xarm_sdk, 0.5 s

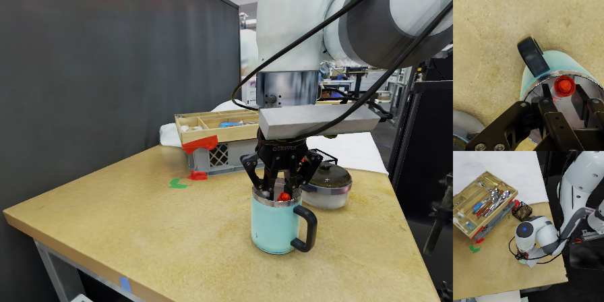R 471 266 95, 1 1 -100, 69 73 1, 29. Camera 326 580 313, 60 -72 -34, -78 -63 -4
arm.set_servo_cartesian([471.1, 266.1, 95.0, 179.5, 0.0, 136.7])
arm.set_gripper_position(280)

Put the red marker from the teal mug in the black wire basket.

arm.set_servo_cartesian([469.3, 265.5, 93.6, 179.5, 0.0, 136.7])
arm.set_gripper_position(253)
